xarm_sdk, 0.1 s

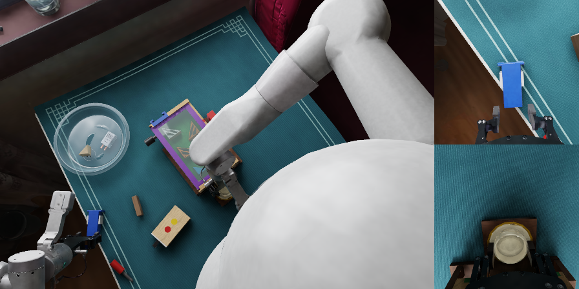R 208 -19 32, -21 -1 -98, -13 99 1, 47. L 283 377 60, 22 -13 -97, -51 -86 0, 42. Camera 124 56 916, 22 -14 -97, -52 -86 0
right.set_servo_cartesian([207.7, -18.9, 31.7, 179.3, -11.9, -172.5])
right.set_gripper_position(562)
left.set_servo_cartesian([283.2, 377.1, 59.8, 179.9, -15.1, -30.9])
left.set_gripper_position(502)

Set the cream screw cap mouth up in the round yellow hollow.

right.set_gripper_position(702)
left.set_servo_cartesian([288.1, 373.9, 43.8, 180.0, -15.0, -31.0])
left.set_gripper_position(507)
